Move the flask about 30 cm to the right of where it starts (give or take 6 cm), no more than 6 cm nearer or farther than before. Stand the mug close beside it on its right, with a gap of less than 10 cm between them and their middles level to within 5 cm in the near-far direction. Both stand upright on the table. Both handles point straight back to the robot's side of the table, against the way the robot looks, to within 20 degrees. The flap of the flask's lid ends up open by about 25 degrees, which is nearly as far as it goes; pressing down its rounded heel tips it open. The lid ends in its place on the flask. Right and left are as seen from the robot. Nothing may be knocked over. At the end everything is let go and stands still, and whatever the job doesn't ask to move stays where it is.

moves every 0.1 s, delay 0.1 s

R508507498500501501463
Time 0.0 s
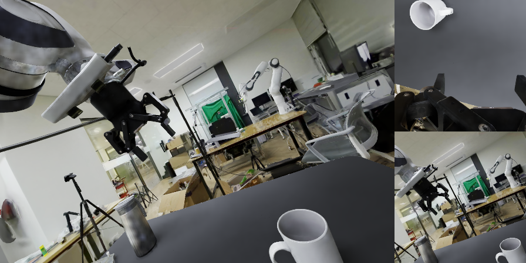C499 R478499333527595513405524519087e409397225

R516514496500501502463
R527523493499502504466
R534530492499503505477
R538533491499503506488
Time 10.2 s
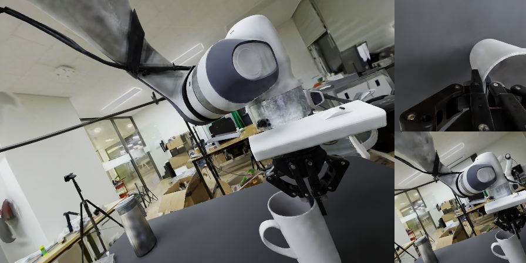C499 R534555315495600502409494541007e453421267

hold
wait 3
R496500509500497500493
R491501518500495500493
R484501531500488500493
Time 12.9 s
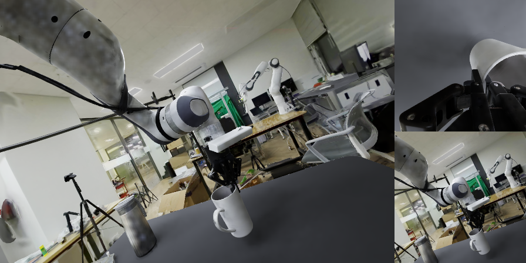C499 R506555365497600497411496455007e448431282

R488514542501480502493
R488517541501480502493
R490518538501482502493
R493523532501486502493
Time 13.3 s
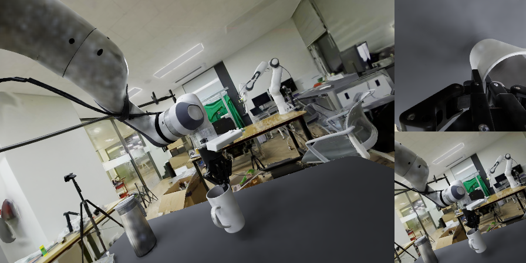C499 R502556374497600496421496439007e448436286

R496525526501490502493
R498526521501492502493
R499523517501494502493
R500520514501495502493
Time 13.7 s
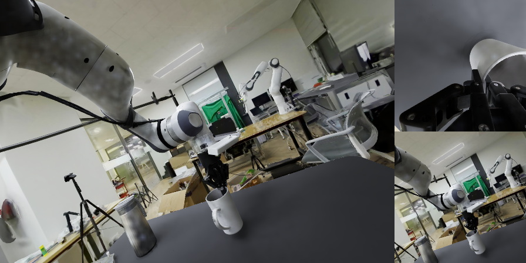C499 R499560380498600495426495432007e448441290

R501518512501496502493
R501517511501497502493
R501516510501498502493
R500516509501498502493
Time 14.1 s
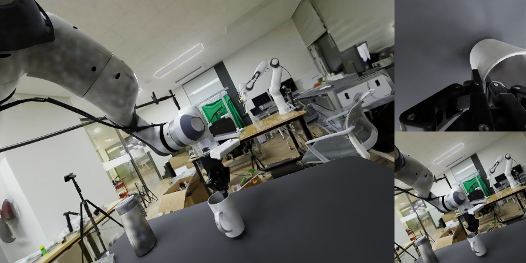C499 R499564381498600495428495431007e448444291

R500515509501498502493
R500515508502498502493
R500513508502498502493
R500511509502498502493
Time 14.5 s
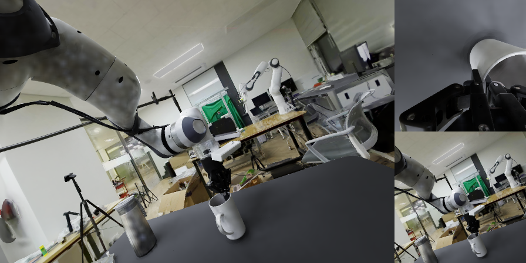C499 R499566381498600494428494431007e449446292

R500510509502498502493
R500509509502498502493
R500509509502498502493
R500509509502498502493
R500509509502498502493
R500509509502498502493
R500509508502498502493
R500509507502498502493
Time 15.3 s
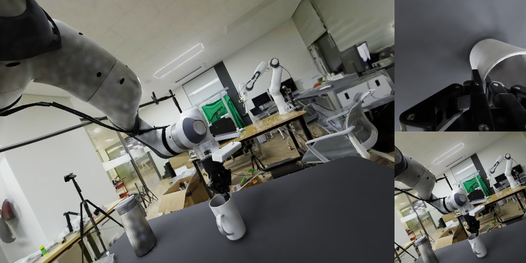C499 R499566382497600495428494431007e449446292

R500506505
R500505504
R500505503
R500505502
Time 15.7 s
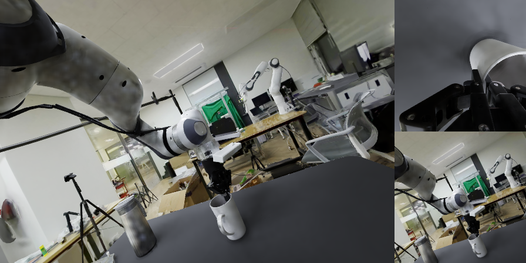C499 R500567383497600495429495430007e449448293

R500505502
R500505502
R500505502
R500505502
R500505501
R499505501
R499505501
R499505501
R499505501
R499505501
R499505501
R499505501501500501540
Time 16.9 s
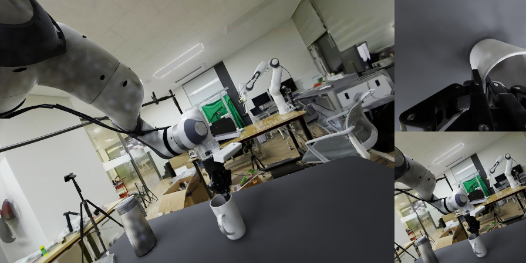C499 R500567383497600496429495430007e450448292

R499505501501500501540
R499505501500500501540
R499504501500500500532
R500503501500500500522
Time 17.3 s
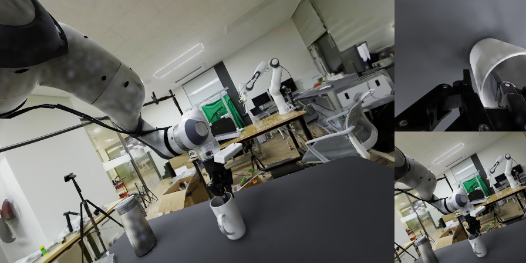C499 R500568383496600496429494430033e450448292

R499502500500500500513
hold
hold
hold
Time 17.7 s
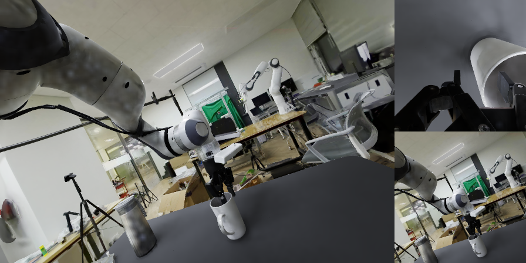C499 R500568383496600496429494430051e450449292

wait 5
R500489500
R500479500
R499457500501497500500
R498438498501493500500
R491431498501486501537
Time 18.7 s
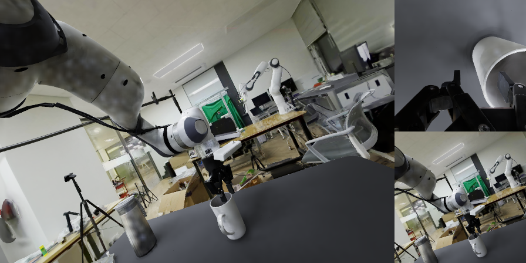C499 R500564385497600497430496428051e450447292

R485432497501480501537
R474444499501476501533
R466456499501474500523
R459470501500473499514
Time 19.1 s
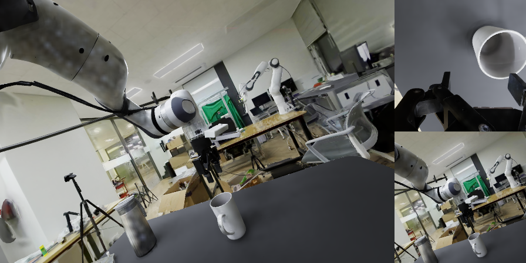C499 R497545389496600500446498416079e447438288

R456478502500473499500
R467486498499480498500
R467487499499481498500
R466487501500479497500
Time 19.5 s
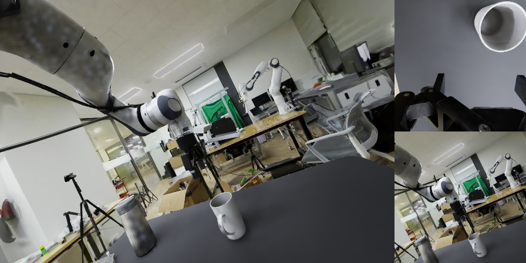C499 R485539393495600502468500405087e444434287

R473488499500483497500
R469487502500481497500
R467486504501479496500
R473488502500483496500
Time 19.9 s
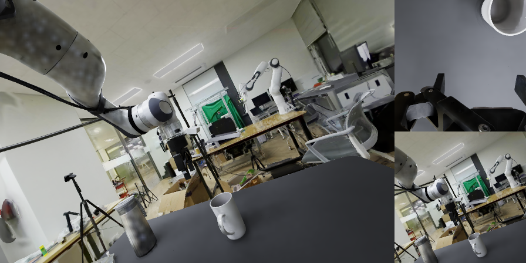C499 R475536396495600502486502401087e442432287

R470487503501482496500
R467487505501480496500
R474489502501483496500
R471488504501481496500
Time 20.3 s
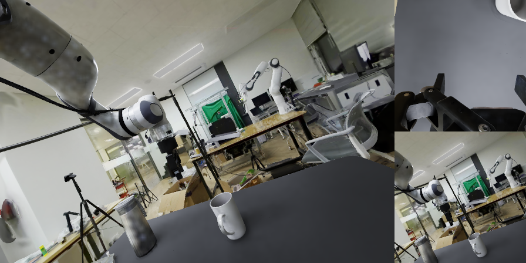C499 R465533400496600504505504400087e439431288

R468487506501479496500
R475488503501483496500
R471487505501482496500
R469486507502480495500
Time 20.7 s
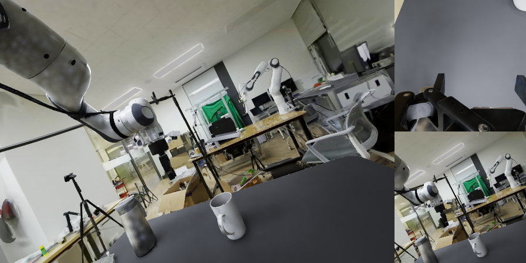C499 R455531404496600505524506403087e436430288

R475488505501483496500
R472487507501481496500
R469486510501479495500
R476488508501483496500
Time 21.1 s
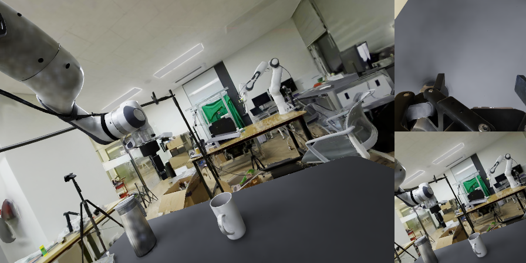C499 R446528407497600506542507410087e434430289

R472487510501482495500
R470487511501480495500
R476489508500483496500
R472490511500482496500
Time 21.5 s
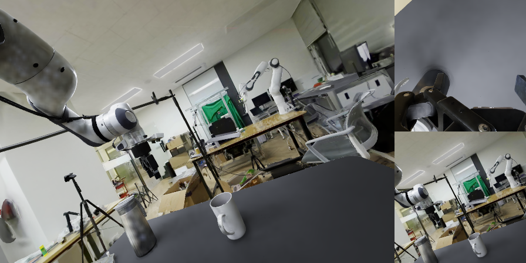C499 R436525411498600508559508420087e431430290

R469492513501480496500
R475495512500483496500
R471497514500482496500
R468499516500480495500
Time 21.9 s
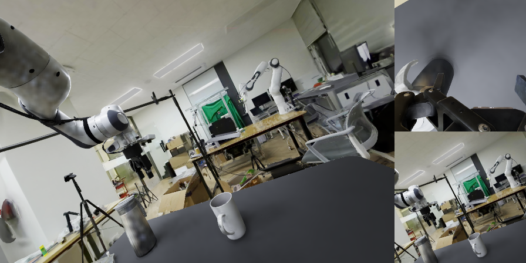C499 R426522414499600510573508432087e428430291

R475500514501484496500
R471502516501482496500
R468503517501480496500
R474503515500483496500
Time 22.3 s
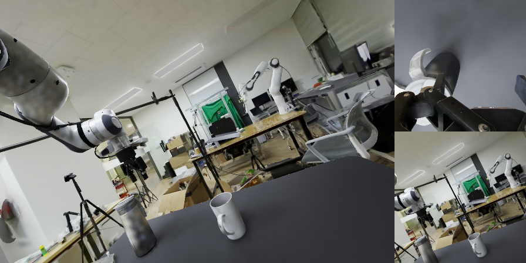C499 R417522419499599511585506447087e425433294

R470505516500482496500
R468507517501481495500
R474506515501484496500
R474506514500485496500
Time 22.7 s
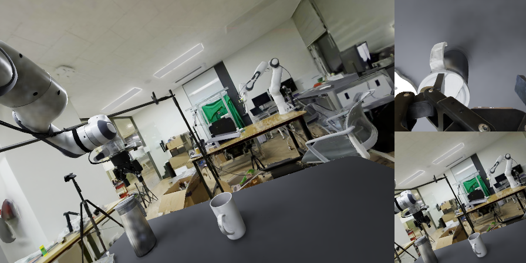C499 R407524423500599512593505464087e422437297

R478505514500486496500
R480504513500487496500
R482504512500489497500
R486504510500492497500e498519509
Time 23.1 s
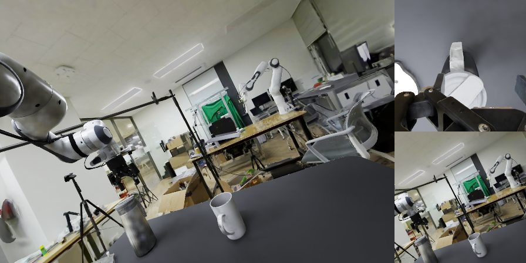C499 R400525426500599513597503478087e419441300

R489503508500495498500e499518508
R491502507500497498500
R494502506
R494502506
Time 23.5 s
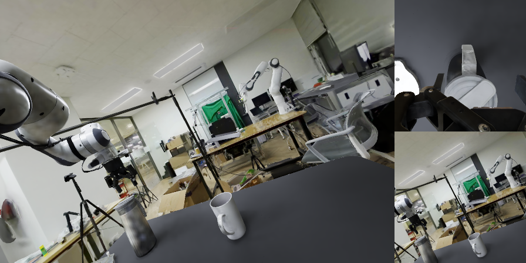C499 R396526428501599514599501484087e418445302

R493502506500499499500
R491502506
R492501504
R495500503e498510504
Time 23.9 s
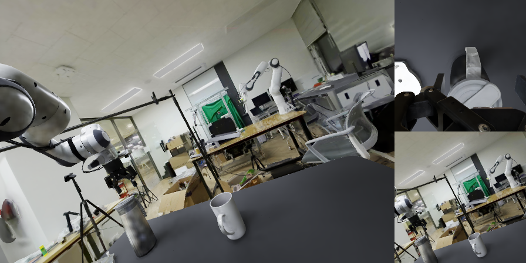C499 R394527429500599514599502485087e417447303

R497500502e500508503
hold
hold
hold
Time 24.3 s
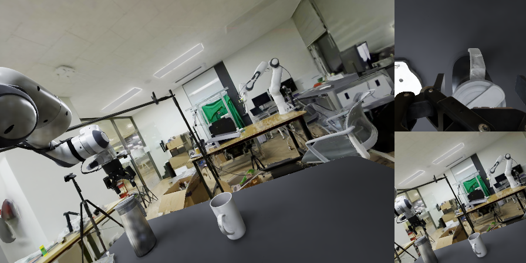C499 R393527430501599514599501487087e417449304

hold
hold
hold
hold
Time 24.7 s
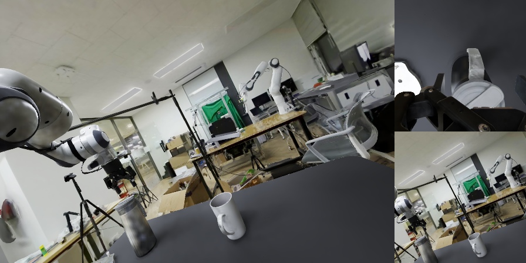C499 R393527430501599514599501486087e417450304

hold
hold
R503509499498499500500
R505518498497499500500
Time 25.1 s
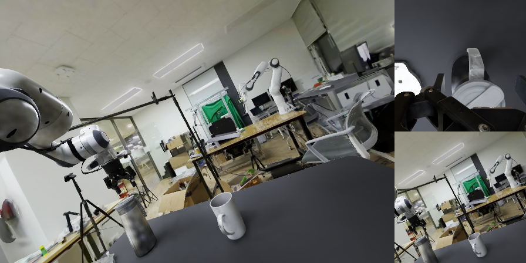C499 R393527430502599513599500485087e417450304

R505530500497498500500
R504538502498498500500
R502536503
R501530505
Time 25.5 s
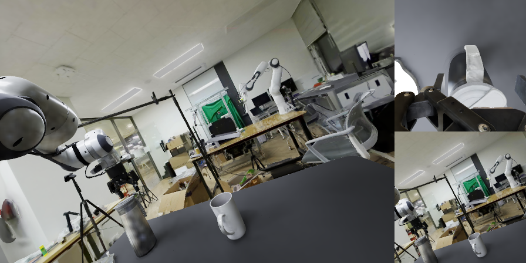C499 R394535428501600509599500484087e417454306

R500520508502497500500e501517505
R499513508502497500500e501514504
R497507508502498500460
R498503506502499501460
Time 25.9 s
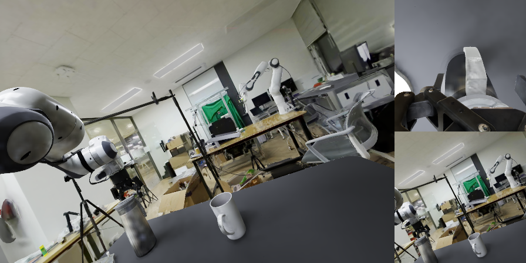C499 R395542429502600509599499485086e417458307

R499501504501499501460
R498499503501499501460
R498499502501499500460
R498499502501499500460
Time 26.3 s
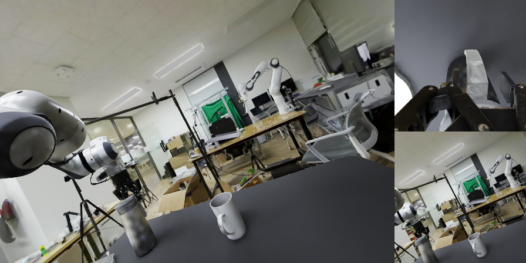C499 R395543430502600509599500485047e417460307

R498500501501499500460
R498500501501499500467
R499500501501499500474
R499500501501499500474
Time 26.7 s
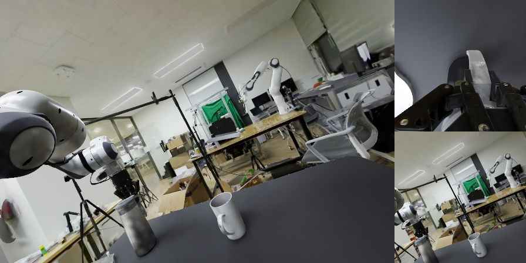C499 R395543430502600509599500485025e417460307

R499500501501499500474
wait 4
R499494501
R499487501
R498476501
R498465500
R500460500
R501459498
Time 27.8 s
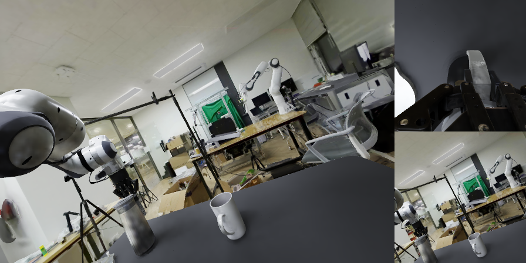C499 R394540431501599511599500486025e417459307

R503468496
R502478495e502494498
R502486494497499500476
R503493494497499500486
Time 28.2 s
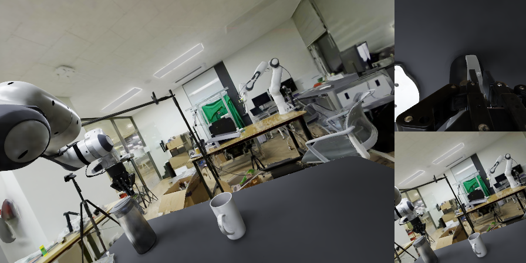C499 R394532432501599512599500486010e417456306

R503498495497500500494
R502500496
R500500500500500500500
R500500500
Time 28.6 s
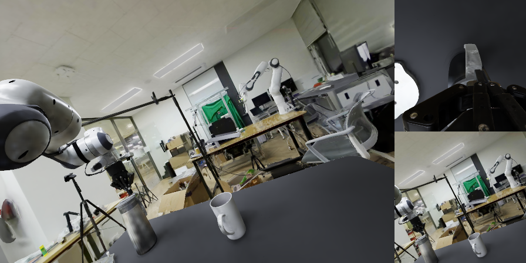C499 R394531431502599512599500486000e418456306

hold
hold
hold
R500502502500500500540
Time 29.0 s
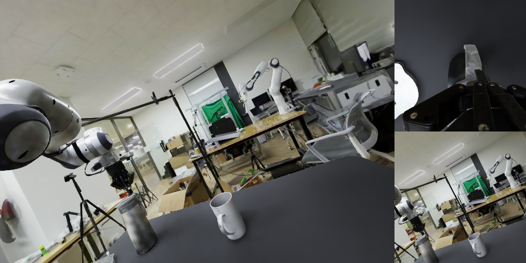C499 R394530431502599512599500486000e418456306

R499503505501501500540
R498507508502501500540
R498511511503501500540
R498516510503501500540
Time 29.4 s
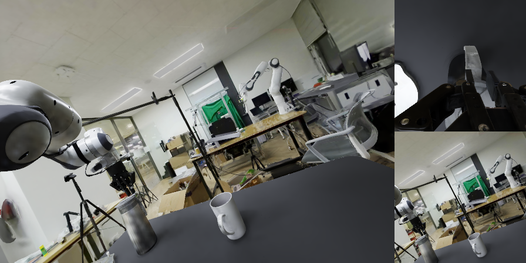C499 R394531432502599513599500486028e418456306

R498519509502501500533
R499520507501502500523
R499519506501502500513
R500514505
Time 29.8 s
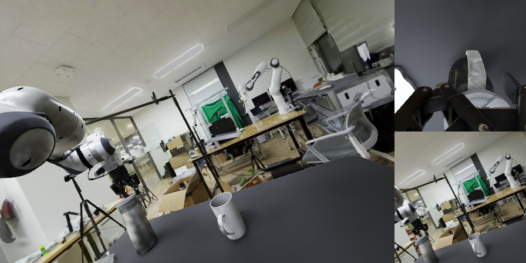C499 R394537433501599514599501486064e418459307

R500511505
R501509505
R501509504e498512503
R501508504e498511503
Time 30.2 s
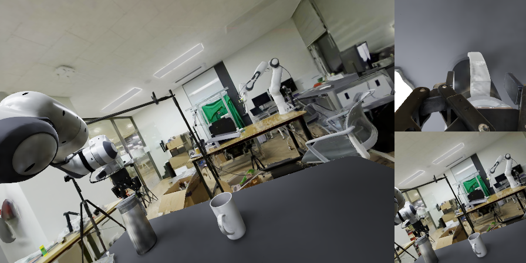C499 R394541433501599514599501486066e418461307

R500508504
R501509503
R501507503
R501504502500501500460
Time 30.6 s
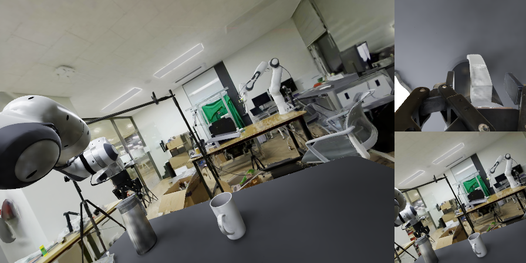C499 R394543434502599515599500486066e418463308

R500502502500501500460
R499500503500501500460
R499500503500501500460
R499500502500501500460
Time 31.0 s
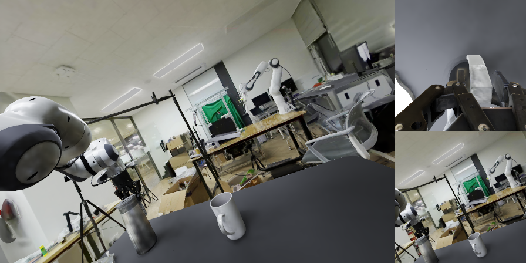C499 R394544434502599515599500486036e418463308

R499501502500501500469
R499501502500501500475
R499501502500501500475
R499501502500501500475
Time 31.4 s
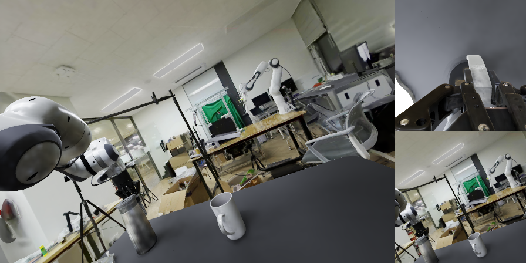C499 R394544434502599515599500486025e418464308

R499501502
R499501502
hold
hold
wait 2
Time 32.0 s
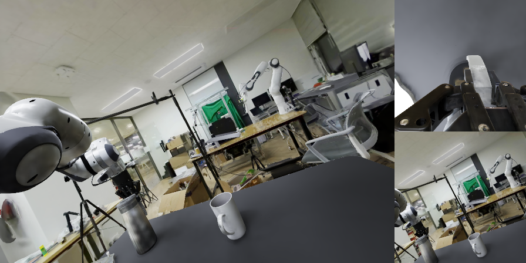C499 R394544435502599515599501485025e418464308

hold
hold
R500501498
R500501498
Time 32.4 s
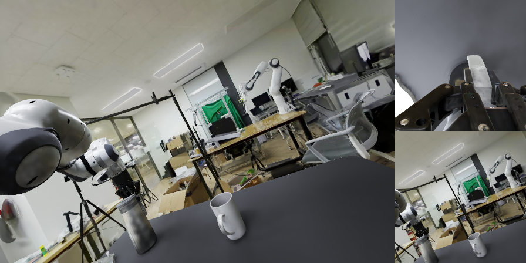C499 R394544435502599515599501485025e417465308

R500501498
R500501498
R500501498
R500501498
R500501498
R500501498
R500501498
R500501498
R500501498
R500501498
R500497498
R500493498
R500486498
R500478497
R500471497
R501463498
R502459500
R502458500
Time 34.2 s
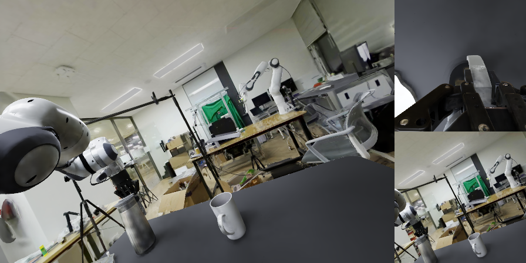C499 R393541434502599514599500485025e417464308

R502465501
R502472500
R502478500
R501481500
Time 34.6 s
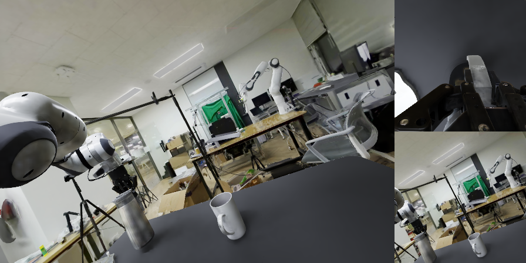C499 R393536434503599514599499485025e417461308

R501482501
R501482501
R502483501
R502485500
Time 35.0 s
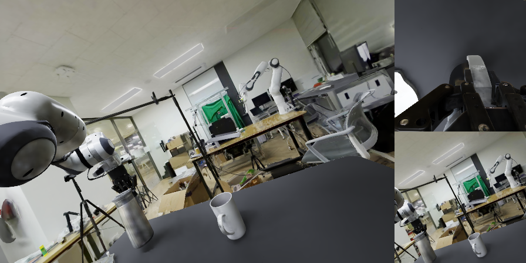C499 R393535434503599514599500485025e417461308

R502486500
R502487500
R502487500
R502487500
R502487500
R502488500
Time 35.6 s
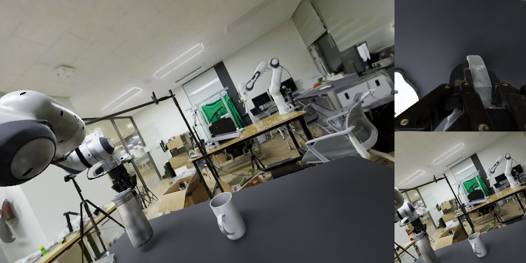C499 R393534434502599515599500484025e417461307

R502491500
R501496499
hold
hold
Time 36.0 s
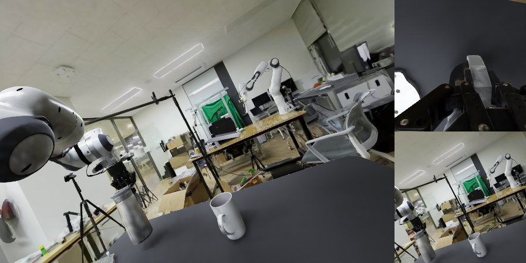C499 R394531434502599515599500484025e417459307

hold
hold
hold
hold
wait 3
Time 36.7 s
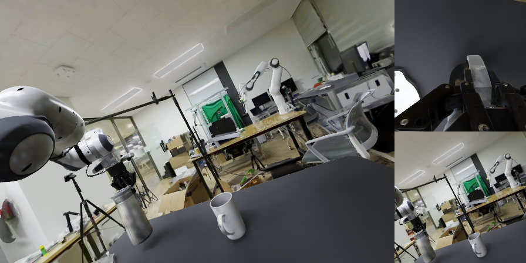C499 R394532434502599515599500485025e417459307

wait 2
R502499501501504500490
R505499500501508500490
R510499499501515500490
R514499498501521500490
